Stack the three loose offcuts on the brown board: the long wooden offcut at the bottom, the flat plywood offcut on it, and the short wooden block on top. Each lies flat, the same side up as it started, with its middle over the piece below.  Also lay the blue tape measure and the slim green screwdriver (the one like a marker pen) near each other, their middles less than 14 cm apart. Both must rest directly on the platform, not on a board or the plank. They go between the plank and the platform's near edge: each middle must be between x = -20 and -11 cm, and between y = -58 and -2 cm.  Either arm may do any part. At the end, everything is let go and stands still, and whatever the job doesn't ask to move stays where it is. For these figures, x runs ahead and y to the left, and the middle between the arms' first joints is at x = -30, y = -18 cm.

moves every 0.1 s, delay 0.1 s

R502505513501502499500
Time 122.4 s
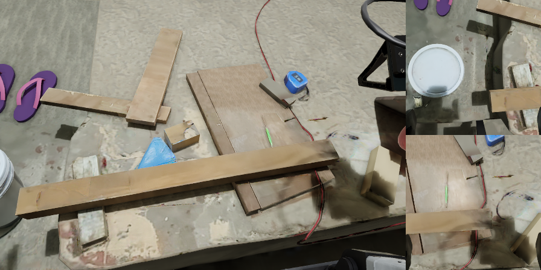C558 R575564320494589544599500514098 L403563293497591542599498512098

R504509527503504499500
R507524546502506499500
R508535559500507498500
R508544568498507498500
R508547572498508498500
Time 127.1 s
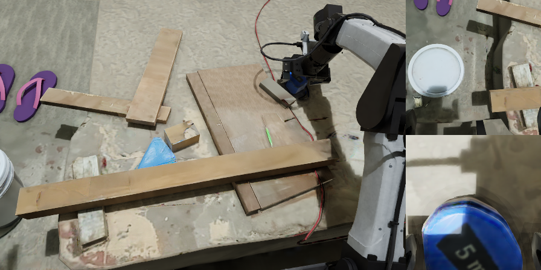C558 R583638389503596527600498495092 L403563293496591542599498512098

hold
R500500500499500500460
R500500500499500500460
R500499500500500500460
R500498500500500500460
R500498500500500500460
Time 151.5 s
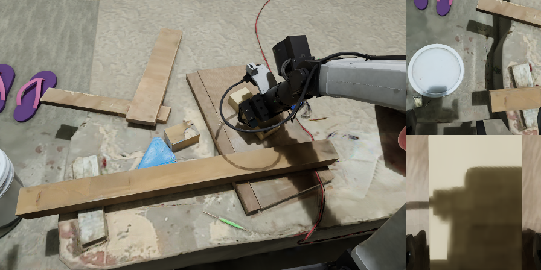C558 R541630349478592532582499557093 L403563293496591542599498512098

R526456508491502496494
R529456528490503495494
R530472546490504495491
R529495551487504494494
R525522546487504494494
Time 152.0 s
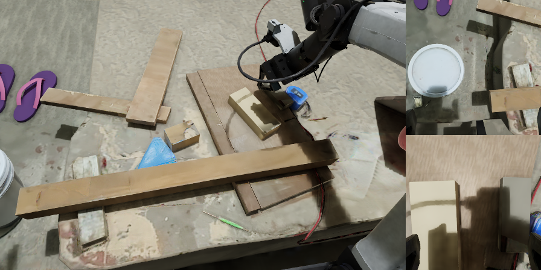C558 R550610363482593533584498553084 L403563293496591542599498512098

R521534542489503495500
R515537522491502496500
R510534509494502496500
R507522498495501497500
R505513498497501497500
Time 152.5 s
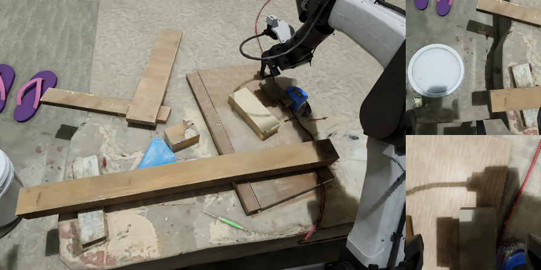C558 R556620378485596526586500551080 L403563293496591542599498512098

R505510499498501498500
R505510499498501498500
R505510499497501498500
R504510498497501498500
R504509498497501498500
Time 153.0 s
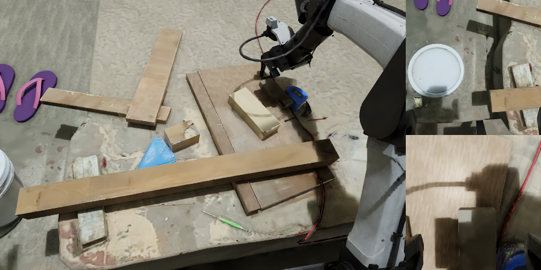C558 R556621378486596526586499551080 L403563293496591542599498512098

R503507498498501498500
R502504498
R501501498
hold
hold
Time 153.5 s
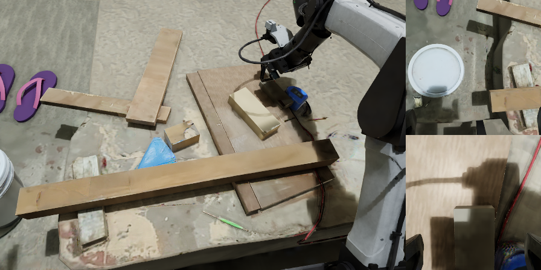C558 R557623378488596524586498550080 L403563293496591542599498512098

hold
R500512502501499500500
R501523506503499500500
R501530503501499500500
R501528502501499500500
R501516504
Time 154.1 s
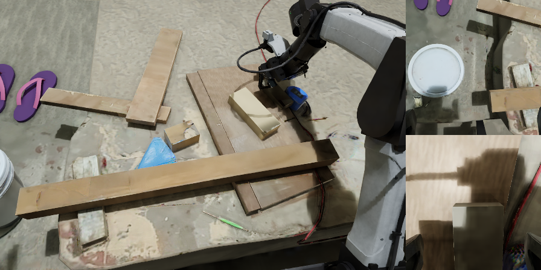C558 R557630376488597522586499550080 L403563293496591542599498512098

R501507505
R500501508503499501500
R501499507503500501500
R501500506
R500500505
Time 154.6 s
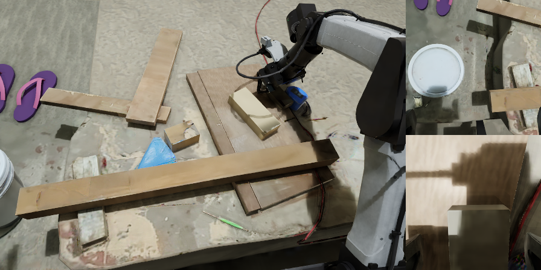C558 R557633376488597522586499551080 L403563293496591542599498512098

R499500503
R498500501
hold
hold
hold
R498500500500499500460
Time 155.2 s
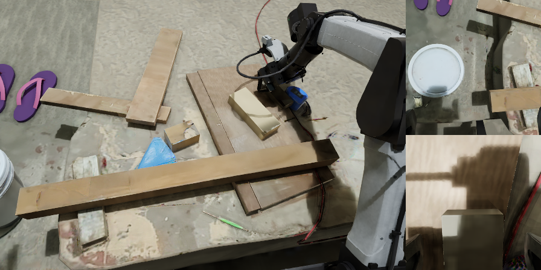C558 R558633377488596524586498550080 L403563293496591542599498512098

R498500500500499500460
R499500500500500500460
R500499500500500500460
R500499500500500500460
R500499500500500500460
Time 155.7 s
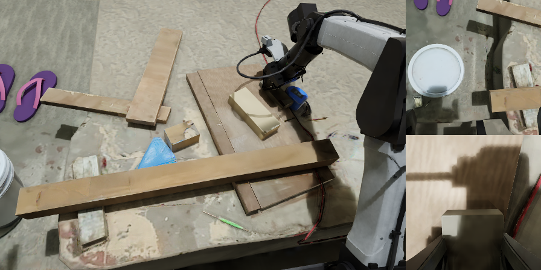C558 R558633377488596524586499551042 L403563293496591542599498512098

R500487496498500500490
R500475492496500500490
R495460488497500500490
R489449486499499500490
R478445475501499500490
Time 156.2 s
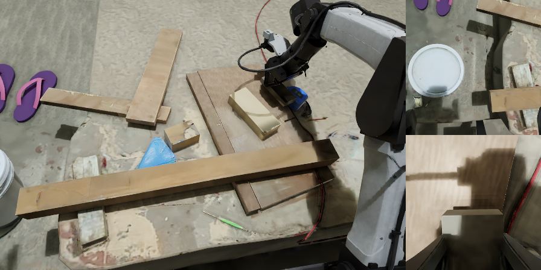C558 R557628377488597521586500551042 L403563293496591542599498512098

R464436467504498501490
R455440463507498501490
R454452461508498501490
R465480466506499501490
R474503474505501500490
